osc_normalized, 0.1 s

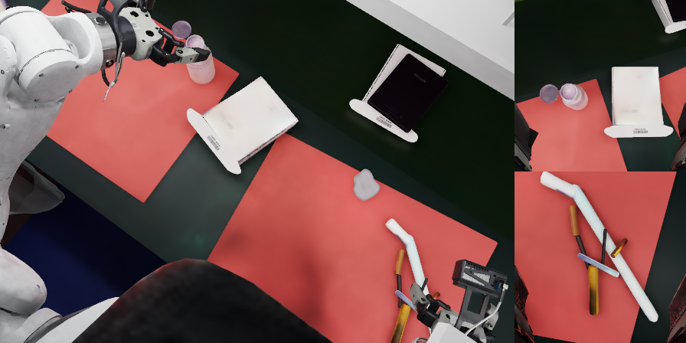R 369 -272 173, 58 15 -80, 25 -97 0, 120. L 460 336 351, 80 -24 -55, -29 -96 0, 120. Camera 188 5 1029, 20 14 -97, 57 -82 0

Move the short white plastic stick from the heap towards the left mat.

[-0.005, 0.006, -0.002, 0.006, 0.007, 0.006, -1.00, 0.000, 0.000, 0.000, 0.000, 0.000, 0.000, -1.00]
